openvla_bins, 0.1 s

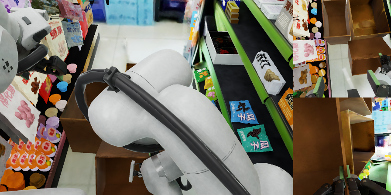R 24 266 1016, -17 -19 97, 2 -98 -19, 6. L -280 -57 619, -2 28 96, 100 1 2, 87. Camera 1286, 3 -70 -71

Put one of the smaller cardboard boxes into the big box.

128 123 122 128 128 128 1 128 128 128 128 128 128 255
